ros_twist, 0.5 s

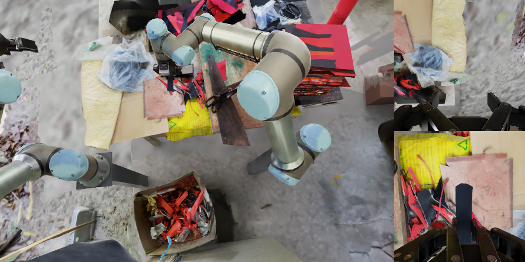R 413 77 81, -6 -1 -100, 6 100 -2, 28. L 371 539 414, 45 2 -89, -2 100 2, 87. Camera -164 -9 1043, 28 -2 -96, -11 -99 -1

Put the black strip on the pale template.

right_twist: {linear: {x: 0.145, y: -0.239, z: 0.001}, angular: {x: 0.01, y: -0.01, z: 0.34}}
right_gripper: {position: 0.000}
left_twist: {linear: {x: 0.000, y: 0.000, z: 0.000}, angular: {x: 0.00, y: 0.00, z: 0.00}}
left_gripper: {position: 0.087}
